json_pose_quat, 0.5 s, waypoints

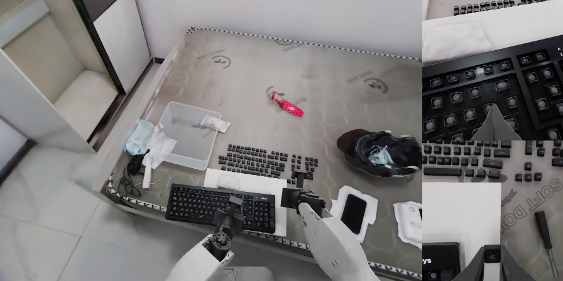R 415 -244 178, 47 -6 -88, -16 -99 -1, 16. L 377 -29 134, 73 -30 -62, -38 -92 0, 0. Base. Camera 161 61 970, 54 0 -84, 0 -100 1
{"right": {"position": [0.415, -0.244, 0.178], "rotation": [0.013, 0.967, -0.077, 0.242], "gripper": 0.016}, "left": {"position": [0.377, -0.029, 0.134], "rotation": [0.084, 0.882, -0.175, 0.429], "gripper": 0.000}, "base": [0.000, 0.000, 0.000]}

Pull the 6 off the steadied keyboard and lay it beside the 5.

{"right": {"position": [0.523, -0.385, 0.135], "rotation": [0.016, 0.974, -0.100, 0.204], "gripper": 0.011}, "left": {"position": [0.376, -0.029, 0.132], "rotation": [0.077, 0.883, -0.174, 0.429]}}
